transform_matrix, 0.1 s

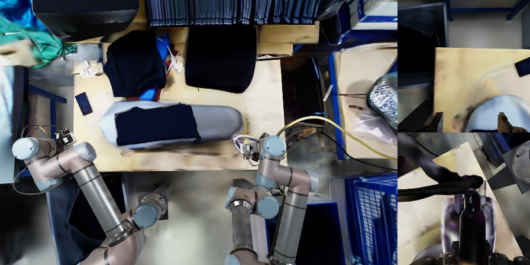R 301 -251 295, 0 0 -100, -87 49 0, 31. L 347 611 353, 1 0 -100, 100 -4 1, 70. Camera 297 28 1543, 7 -1 -100, -6 -100 0
right matrix: -0.490 -0.872 0.002 0.301 -0.872 0.490 0.005 -0.251 -0.005 0.000 -1.000 0.295; gripper: 0.031
left matrix: 0.043 0.999 0.006 0.347 0.999 -0.043 0.003 0.611 0.003 0.005 -1.000 0.353; gripper: 0.070

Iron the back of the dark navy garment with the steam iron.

right matrix: -0.483 -0.875 0.001 0.301 -0.875 0.483 0.005 -0.249 -0.005 0.001 -1.000 0.296; gripper: 0.000
left matrix: 0.043 0.999 0.004 0.347 0.999 -0.043 0.003 0.611 0.003 0.004 -1.000 0.353
